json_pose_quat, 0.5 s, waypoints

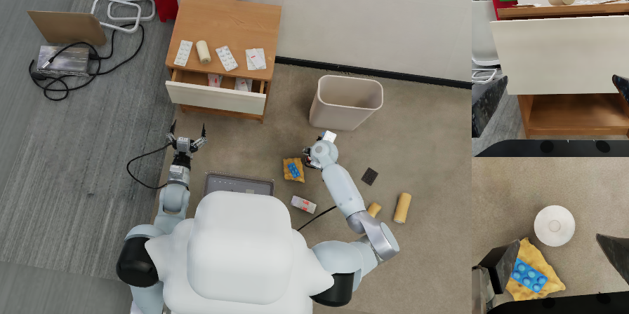R 493 -310 105, 27 -10 -96, -36 -93 0, 80. L 487 214 385, 100 -3 -8, -3 -100 -3, 101. Camera -5 9 1549, 30 2 -95, 10 -100 1
{"right": {"position": [0.493, -0.310, 0.105], "rotation": [0.027, 0.972, -0.182, 0.144], "gripper": 0.080}, "left": {"position": [0.487, 0.214, 0.385], "rotation": [0.000, -0.736, 0.019, -0.677], "gripper": 0.101}}

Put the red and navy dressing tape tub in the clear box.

{"right": {"position": [0.504, -0.310, 0.070], "rotation": [0.026, 0.972, -0.182, 0.145]}}
